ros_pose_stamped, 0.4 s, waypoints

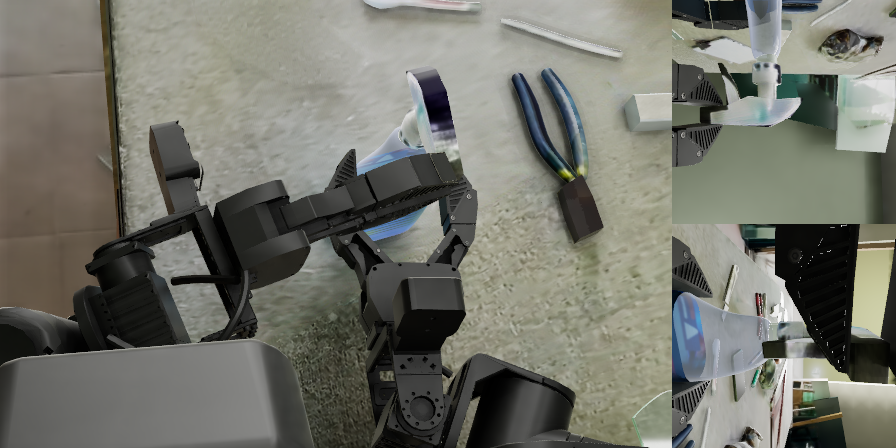R 394 -257 126, 99 -8 -13, -8 -100 0, 78. L 317 -248 263, 27 -96 0, -3 -1 100, 18. Camera -4 -4 1056, 34 -19 -92, -13 -98 15
right_pose: {position: {x: 0.3942, y: -0.2575, z: 0.1256}, orientation: {x: 0.751, y: -0.030, z: 0.659, w: 0.028}}
right_gripper: {position: 0.0784}
left_pose: {position: {x: 0.3169, y: -0.2480, z: 0.2633}, orientation: {x: 0.703, y: 0.085, z: 0.111, w: 0.697}}
left_gripper: {position: 0.0180}

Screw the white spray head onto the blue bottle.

right_pose: {position: {x: 0.3942, y: -0.2580, z: 0.1237}, orientation: {x: 0.755, y: -0.011, z: 0.655, w: 0.015}}
right_gripper: {position: 0.0382}
left_pose: {position: {x: 0.3179, y: -0.2447, z: 0.2536}, orientation: {x: 0.705, y: 0.072, z: 0.098, w: 0.698}}
left_gripper: {position: 0.0000}
